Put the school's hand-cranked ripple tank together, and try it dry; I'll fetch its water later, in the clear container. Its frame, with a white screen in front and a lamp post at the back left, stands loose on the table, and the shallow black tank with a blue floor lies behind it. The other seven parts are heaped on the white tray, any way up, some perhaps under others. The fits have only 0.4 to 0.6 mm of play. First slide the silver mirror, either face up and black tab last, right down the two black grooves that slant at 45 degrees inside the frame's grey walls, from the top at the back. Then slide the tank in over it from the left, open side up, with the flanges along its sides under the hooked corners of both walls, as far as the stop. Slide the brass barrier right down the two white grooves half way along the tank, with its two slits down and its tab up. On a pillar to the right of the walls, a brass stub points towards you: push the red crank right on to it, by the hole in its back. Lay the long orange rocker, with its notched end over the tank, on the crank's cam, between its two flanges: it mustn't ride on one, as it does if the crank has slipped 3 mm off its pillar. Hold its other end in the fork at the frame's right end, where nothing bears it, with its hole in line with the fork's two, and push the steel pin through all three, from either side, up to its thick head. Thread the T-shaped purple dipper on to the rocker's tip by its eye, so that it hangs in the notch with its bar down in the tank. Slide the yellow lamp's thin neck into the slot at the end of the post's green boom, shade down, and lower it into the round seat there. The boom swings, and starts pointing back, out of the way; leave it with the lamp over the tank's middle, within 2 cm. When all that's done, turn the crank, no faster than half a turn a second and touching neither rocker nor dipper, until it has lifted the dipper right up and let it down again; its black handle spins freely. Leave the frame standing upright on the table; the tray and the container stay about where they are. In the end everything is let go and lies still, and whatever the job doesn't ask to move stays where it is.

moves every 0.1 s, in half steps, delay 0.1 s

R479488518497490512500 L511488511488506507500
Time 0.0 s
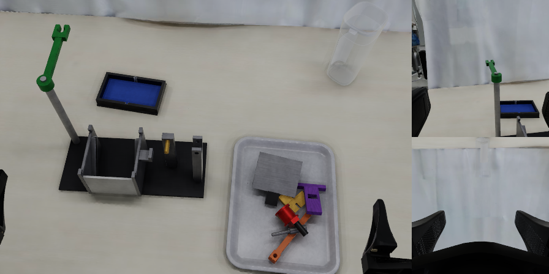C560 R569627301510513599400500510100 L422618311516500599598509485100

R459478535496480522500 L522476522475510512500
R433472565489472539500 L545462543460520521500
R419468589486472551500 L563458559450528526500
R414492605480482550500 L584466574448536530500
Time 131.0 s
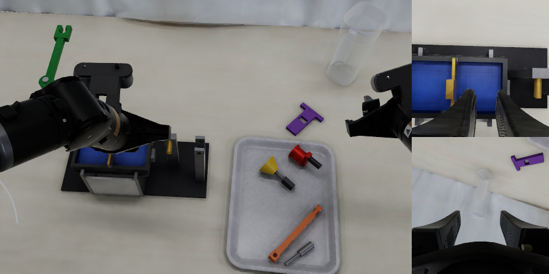C560 R573637351506558581405528488054 L470646337508591540600495492018

R442604506507446515490 L601476488518504473500
R419620486504438528490 L627476482520504468500
R410618455495436542487 L639488479518504469500
R413608437490436549491 L639502477512502473500
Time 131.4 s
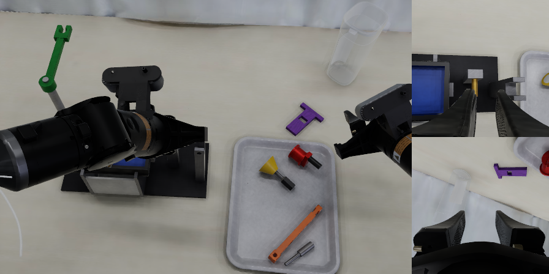C560 R565653353480554582410523462041 L487641335523584549597480489018

R436590429483444543490 L639516479506502475500
R456578429481452538494 L639524483504504476500
R475556442484466527494 L621528489500504480500
R485538455488476523500 L604530490499504482500
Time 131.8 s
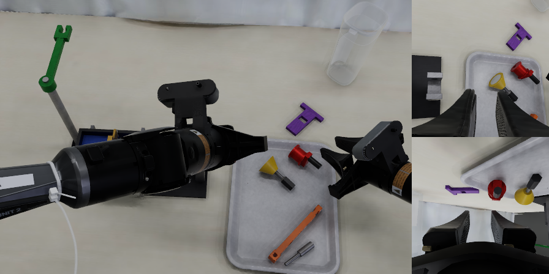C560 R556667345448552568422503438030 L507641332534578553594468487018

R490518473493486515500 L574526492499504488500
R493508487495494510500 L554524492499502492500
R496502494498498506500 L532520494
R496502496498500506500 L516516497
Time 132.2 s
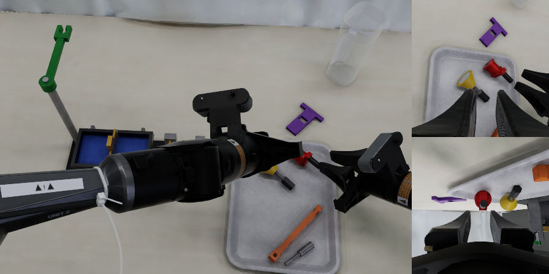C560 R555671339437551559429494430027 L522644331542574552590459486018

R496502496498500506500 L506514498
R496504496498502506500 L504514498
R498502498 L502514498
L502514498
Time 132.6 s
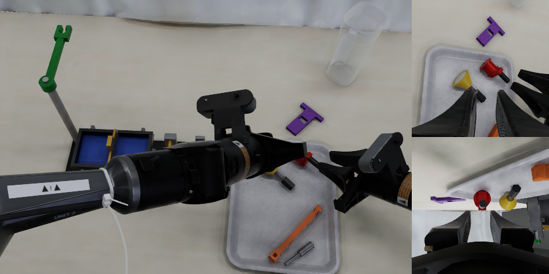C560 R554672339436550559429493430027 L523644331543574552590458486018

L502512498
L502510498
L500506498
L498504498
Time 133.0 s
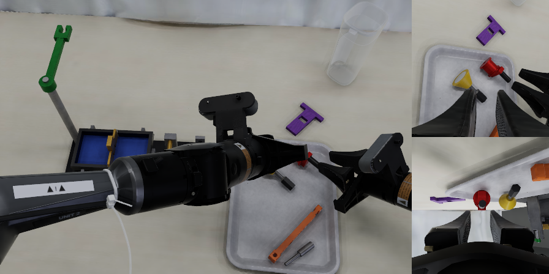C560 R554672339436549559429492430027 L523645331543574552590459485018

hold
hold
hold
hold
hold
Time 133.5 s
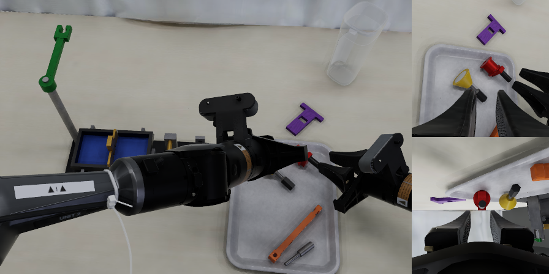C560 R554672339436549559429492430027 L523646331543574552590459485018

hold
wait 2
R487508507500498498500
R475516514
R468522523
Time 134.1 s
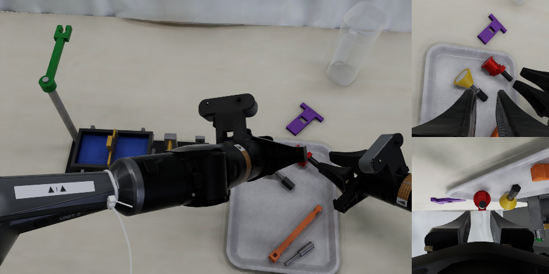C560 R554672340436549559428491431027 L523646331542574552590459485018

R466524529
R476520528
R486514525502498494500
R494510521502498494500
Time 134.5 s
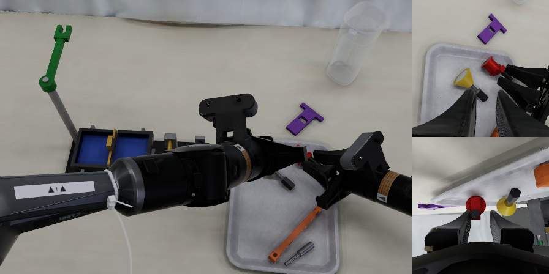C560 R548675342435549558429489430027 L523646331542574552590459485018

R495508516502498494500
R497506512
R499504510
R501502510
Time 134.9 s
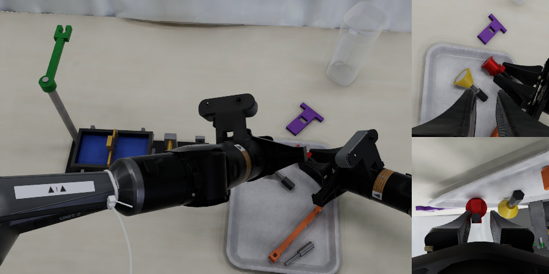C560 R547676343435550558429489430027 L523646331542574552590459485018

R503502510504498496500
R503502508504498496500
R500502506
R500500504
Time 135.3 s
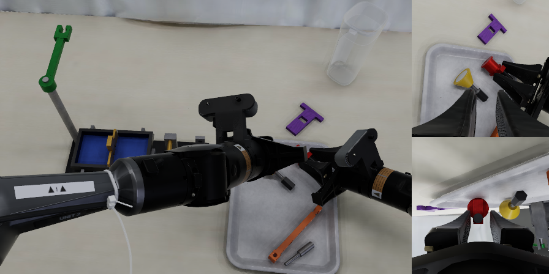C560 R547677344436550558429491430027 L523646331542574552590459485018

hold
R500500502500500498478
R500500500500500500478
R500500500500500500490
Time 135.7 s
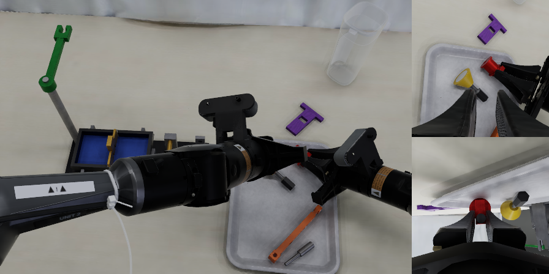C560 R547677344436550558429492430014 L523646331542574552590459485018

R500498500500500500492
R500498500500500500492
R500500500500500500492
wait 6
R500488498 L483484519506504500500
R500476498 L467468537512506501500
R502460500 L440448561522512500500
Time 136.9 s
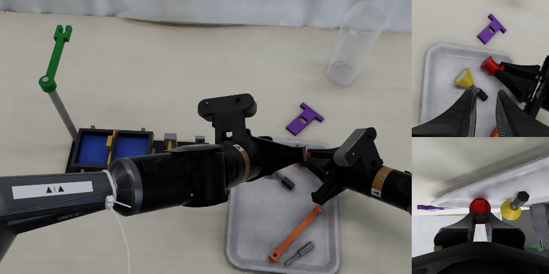C560 R547677344436550558429492430014 L523646331543574551590459485018

R502446498 L422436578530514502500
R492424501500500502490 L406444583532514498500
R486406505502502504490 L400456582532512494500
R450400534513508511490 L389478565525514490500
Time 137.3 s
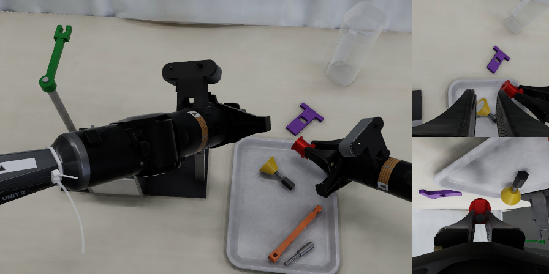C560 R547668345437551559429493430014 L509636343547565559588460473018

R418404556521514518490 L381492549521518490500
R393406568526520526490 L379508513513522489500
R389400571526524530490 L381518485507526489500
R386396557525528534490 L394528446497530488500
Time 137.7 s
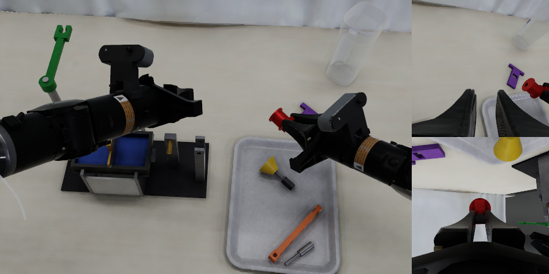C560 R533655353437539567425491435014 L489636350556556561583459461018

R385396543521530537490 L406534423489530487500
R387404521515534539490 L422538402481528485500
R392412506509534541490 L433538391477526486500
R400430484499534540490 L443544386470522480500
